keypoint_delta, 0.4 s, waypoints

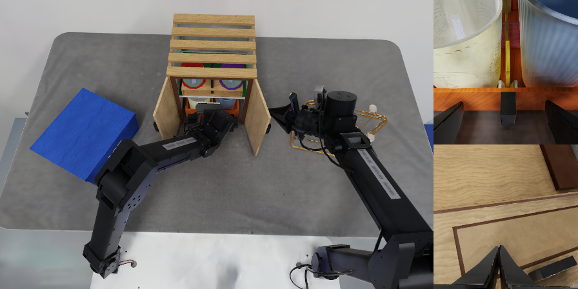R 152 647 381, -73 43 54, 34 90 -26, 0. L -14 822 469, -1 60 80, 100 1 0, 76. Camera 855, 1 92 40, 100 -1 0

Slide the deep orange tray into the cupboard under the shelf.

R500500500 L501495490509502495500504499
